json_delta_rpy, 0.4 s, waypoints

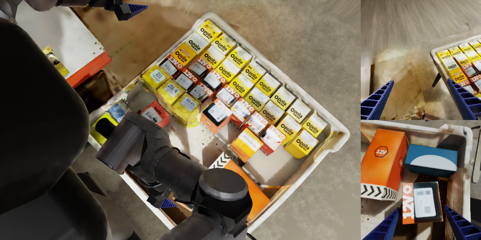R 207 -135 95, 16 -55 -82, -96 -28 0, 82. L 443 321 245, 80 -21 -56, -26 -97 -1, 103. Camera 147 -193 1104, 17 20 -96, 75 -66 0

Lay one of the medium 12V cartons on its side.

{"right": {"position": {"x": 0.5, "y": -1.4, "z": -2.1}, "rotation": {"roll": -0.1, "pitch": 0.0, "yaw": 0.4}, "grip": 0.15}}
